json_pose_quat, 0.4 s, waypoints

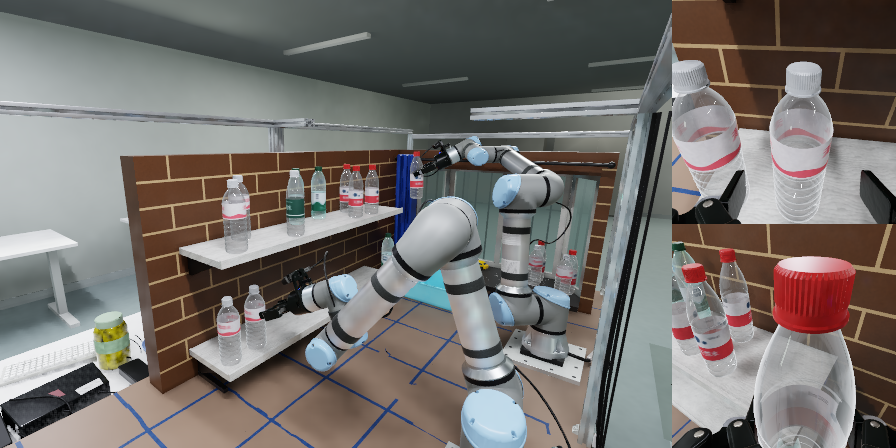R 645 -542 631, 75 47 -46, 53 -85 -1, 61. L 678 364 259, 89 13 -43, 15 -99 0, 88. Camera -125 1032 774, 61 -76 -22, -78 -62 0
{"right": {"position": [0.645, -0.542, 0.631], "rotation": [0.147, -0.821, -0.232, -0.500], "gripper": 0.061}, "left": {"position": [0.678, 0.364, 0.259], "rotation": [0.040, -0.842, -0.062, -0.534], "gripper": 0.088}}

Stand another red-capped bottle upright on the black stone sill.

{"right": {"position": [0.616, -0.683, 0.499], "rotation": [0.042, -0.899, -0.078, -0.429], "gripper": 0.022}, "left": {"position": [0.678, 0.364, 0.260]}}
